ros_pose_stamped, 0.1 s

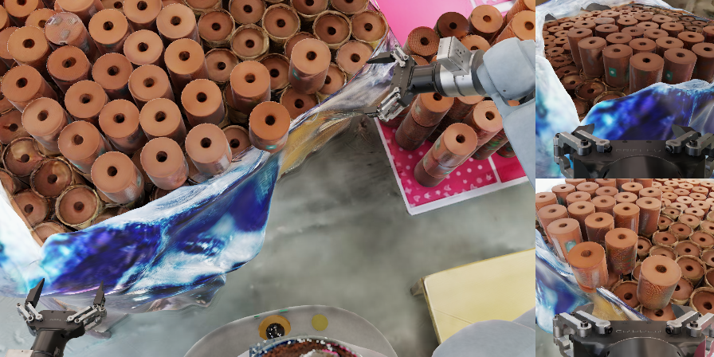R 535 -267 572, 35 65 -67, 88 -48 0, 104. L 295 329 560, 78 -21 -59, -27 -96 -1, 104. Camera 116 13 1631, 25 -6 -97, -23 -97 0
right_pose: {position: {x: 0.5345, y: -0.2666, z: 0.5719}, orientation: {x: -0.786, y: -0.468, z: -0.348, w: 0.206}}
right_gripper: {position: 0.1036}
left_pose: {position: {x: 0.2950, y: 0.3286, z: 0.5601}, orientation: {x: 0.884, y: -0.123, z: 0.449, w: 0.054}}
left_gripper: {position: 0.1036}

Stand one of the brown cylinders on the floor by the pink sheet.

right_pose: {position: {x: 0.5695, y: -0.2642, z: 0.5691}, orientation: {x: -0.769, y: -0.499, z: -0.336, w: 0.216}}
